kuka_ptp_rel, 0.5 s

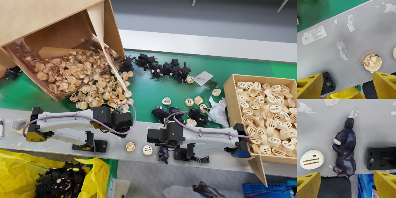R joints 88 66 56 -81 9 88, 33 -140 139, 16 -3 -99, -1 -100 3, 67. L joints -76 67 59 -75 -10 -55, 74 117 152, 19 -7 -98, -34 -94 0, 64. Camera -164 -44 939, 48 3 -88, 9 -100 2

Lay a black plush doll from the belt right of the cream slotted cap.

R: PTP_REL {A1 0.06, A2 -0.08, A3 -0.02, A4 0.01, A5 -0.02, A6 0.08}
R: GRIP(67.6)
L: GRIP(65.1)
